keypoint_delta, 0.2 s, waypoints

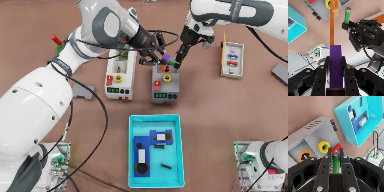R 137 824 425, -30 77 -56, -37 -64 -67, 16. L 67 688 381, 67 72 -17, 47 -25 85, 24. Camera 1054, -1 95 32, 100 1 0

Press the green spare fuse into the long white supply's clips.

R500499501493491489505511510 L508498498490505478511494518
